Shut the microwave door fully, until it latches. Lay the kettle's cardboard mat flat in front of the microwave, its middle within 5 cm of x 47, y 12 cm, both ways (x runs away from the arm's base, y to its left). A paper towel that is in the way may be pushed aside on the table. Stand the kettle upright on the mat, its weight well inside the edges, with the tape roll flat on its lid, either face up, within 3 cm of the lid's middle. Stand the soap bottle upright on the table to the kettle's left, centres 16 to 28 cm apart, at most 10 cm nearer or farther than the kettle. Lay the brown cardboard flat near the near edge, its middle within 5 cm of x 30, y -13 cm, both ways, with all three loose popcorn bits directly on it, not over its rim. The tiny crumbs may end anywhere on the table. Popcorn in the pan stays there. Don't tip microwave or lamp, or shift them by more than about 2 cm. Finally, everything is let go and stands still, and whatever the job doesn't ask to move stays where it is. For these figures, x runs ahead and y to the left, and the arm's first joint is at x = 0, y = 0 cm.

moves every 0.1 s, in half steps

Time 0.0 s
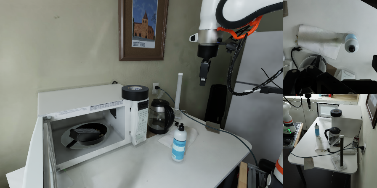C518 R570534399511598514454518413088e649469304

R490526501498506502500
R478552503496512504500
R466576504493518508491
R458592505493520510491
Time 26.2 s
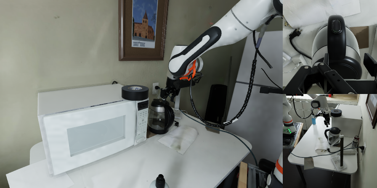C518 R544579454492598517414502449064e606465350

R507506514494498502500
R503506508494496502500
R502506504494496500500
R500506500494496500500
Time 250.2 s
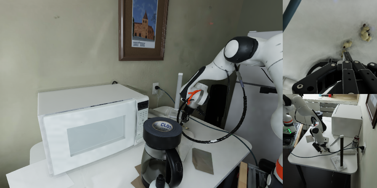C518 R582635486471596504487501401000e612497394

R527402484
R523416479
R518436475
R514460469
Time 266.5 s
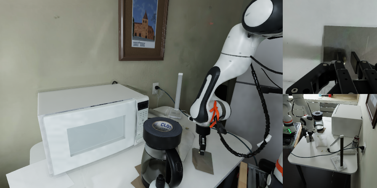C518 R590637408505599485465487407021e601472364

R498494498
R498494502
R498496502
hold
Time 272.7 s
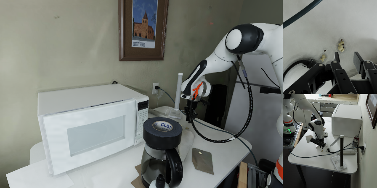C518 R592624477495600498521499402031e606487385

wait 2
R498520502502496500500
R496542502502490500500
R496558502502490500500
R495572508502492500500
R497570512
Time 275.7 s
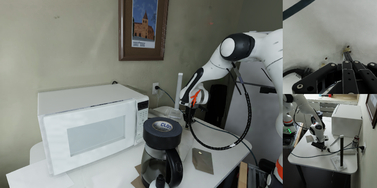C518 R591637478495600499526501403000e605494390

R504436496
R507410492
R509418487
R511434481
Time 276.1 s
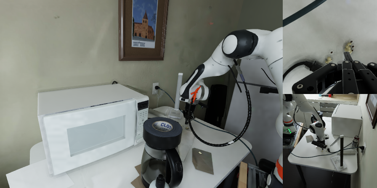C518 R590629480494600500526502403000e606491388

R512458477
R512476473494500496500
R512484471494500496500
R512484473496500496500
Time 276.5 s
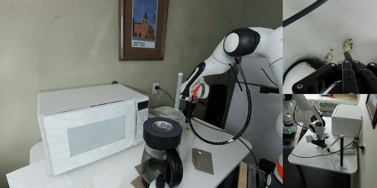C518 R590627480494600499526501403000e606490387

R512482475
R507482480
R503486486
R499492492
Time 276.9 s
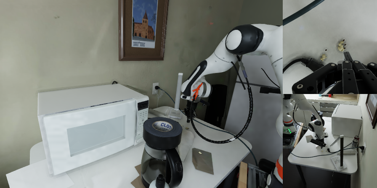C518 R592625477495600499526500404000e607487385

hold
R498504502
R500506504
R502506506
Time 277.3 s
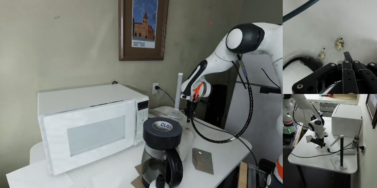C518 R592625476495600498526500403000e606487385

R502506506
R500504506
R500504506
R500504506
R500504506
R500504506
R500504506
R500504506
R499504508
R499504508
R497502508
R498502506
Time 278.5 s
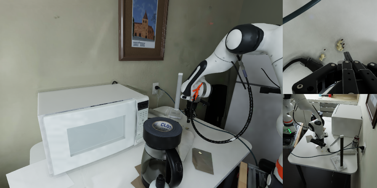C518 R592625477495600499526500403000e606487385

R498500504
hold
hold
hold
hold
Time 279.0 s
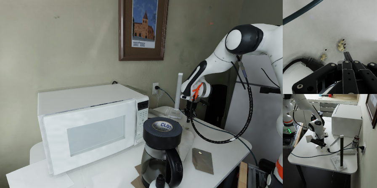C518 R592625477495600499526500403000e606487385

R500510500500500500517
R498520502500500498517
R498528502500500498528
R496536504500500498519
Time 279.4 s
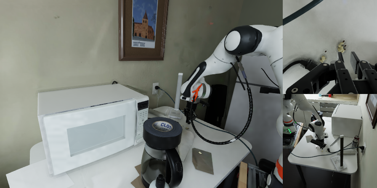C518 R592628477496600499526500403025e606489386

R496540504500502498511
R494540504
R494536504
R494530504
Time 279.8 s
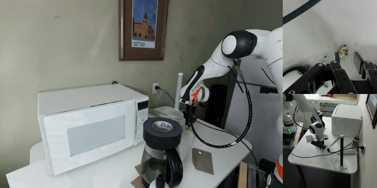C518 R592633477497600499525500403031e605492389

R494520504
R494516502
R494516502
R494510502
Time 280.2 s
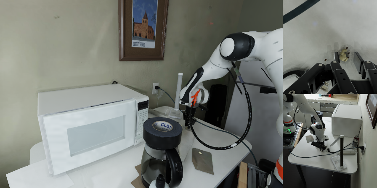C518 R592636478497600499525500403031e604494390

R494512502
R494514502
R494512500
R494508500
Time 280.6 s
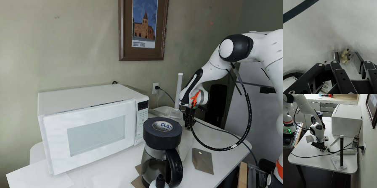C518 R592638478497600499525499403031e604495391

R494504500
R494500502
R494500502
R494500500
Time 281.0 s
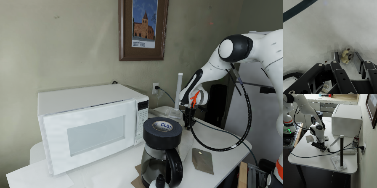C518 R591638478497600499525500403031e604495391

R496500500
hold
hold
hold
R500500500500500502469
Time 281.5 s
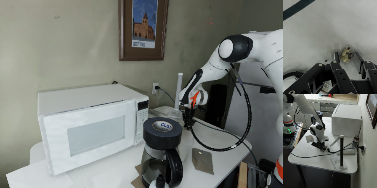C518 R591638478497600499525500403030e604495391

R500500500500500502469
R500500500500500500472
R500500500500498500482
R500500498500498500491
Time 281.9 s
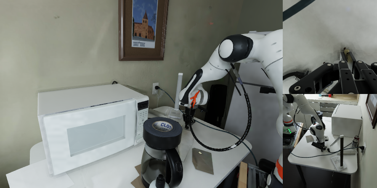C518 R591638478497600499525500403010e604495391

R500500498500498500491
R500500498500498500491
hold
hold
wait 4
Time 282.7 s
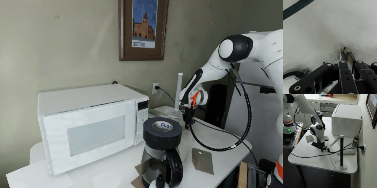C518 R591638478497600499525500403010e604495391

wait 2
R502492498
R502484498
R504466496
R506446494
R509424491
R513406485
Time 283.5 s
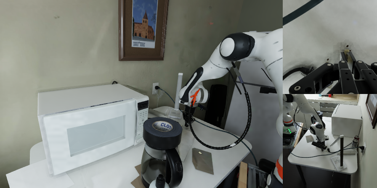C518 R591634480496600501525502403010e605493390

R514422477
R516444473
R514466471494500498491
R514482471494500496491
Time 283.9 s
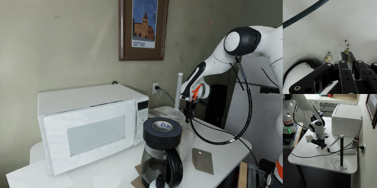C518 R591627480495600501525502403010e606489386

R514488475494498496491
R512488477494498496491
R509486483
R507486488
